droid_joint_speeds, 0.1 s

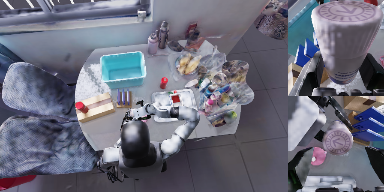R joints -103 -66 77 -34 51 39 30, 251 -5 154, 19 55 -82, 91 21 35, 81. L joints -6 23 -43 -45 26 47 8, 268 34 99, 93 -29 -22, -37 -73 -57, 47. Camera -21 -20 1068, 37 -2 -93, -8 -100 -1

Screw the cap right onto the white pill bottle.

[-0.01, -0.15, -0.04, -0.04, 0.02, -0.04, 0.08, 0.01, 0.00, 0.00, 0.00, 0.00, 0.00, 0.00, 0.00, 1.00]
